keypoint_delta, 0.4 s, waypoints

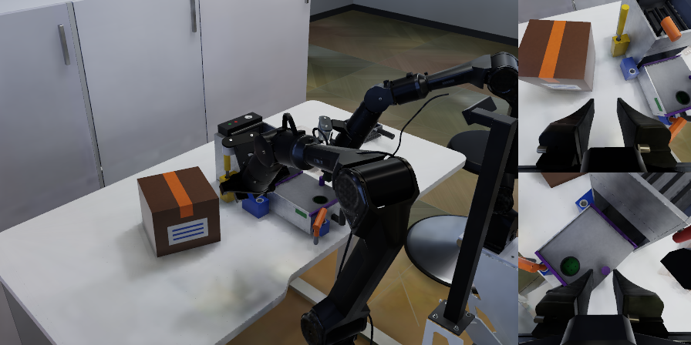R 168 664 1099, -46 89 2, 4 0 100, 29. L -24 610 924, -26 81 52, 90 0 44, 34. Camera 762, 0 52 86, 100 0 0

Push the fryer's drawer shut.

R512507408441444465440465472 L500500500504500502496500498
